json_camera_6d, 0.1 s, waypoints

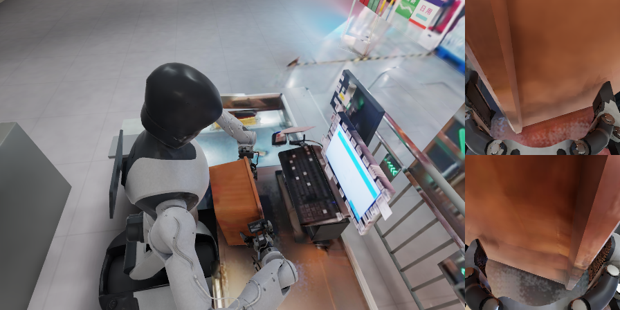R 92 310 1054, -31 -43 85, 94 -27 20, 121. L 52 126 1229, -9 89 -44, -99 -5 10, 121. Camera 1138, 0 -66 -75
{"right": {"position": [0.092, 0.310, 1.054], "rotation": [-0.144, -0.858, -0.494, 0.940, -0.274, 0.202], "gripper": 0.121}, "left": {"position": [0.052, 0.126, 1.229], "rotation": [-0.068, -0.451, -0.890, -0.993, -0.054, 0.103], "gripper": 0.121}}

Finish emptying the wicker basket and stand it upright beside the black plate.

{"right": {"position": [0.086, 0.310, 1.056], "rotation": [-0.170, -0.846, -0.505, 0.936, -0.300, 0.187], "gripper": 0.121}, "left": {"position": [0.041, 0.126, 1.227], "rotation": [-0.094, -0.430, -0.898, -0.993, -0.030, 0.118], "gripper": 0.121}}
